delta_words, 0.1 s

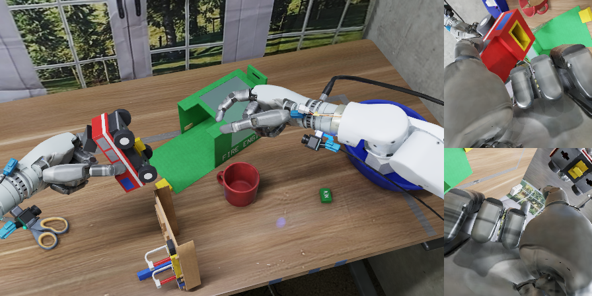R 1 550 482, -85 40 -35, 24 -29 -93, 28, tips -58 -142 233, -53 -179 234, -23 -143 136, -2 -144 133, 17 -151 126. L -175 545 390, 91 42 -1, -19 44 88, 46, tips -80 138 220, -88 205 222, -45 148 126, -24 150 123, -4 157 116. Camera 852, 0 79 61, 100 0 0

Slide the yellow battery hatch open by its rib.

R left 22 up 10 near 14 tipleft 3 open 2t500500500i500500500 L right 0 close 41t500500500i500500500r500500500
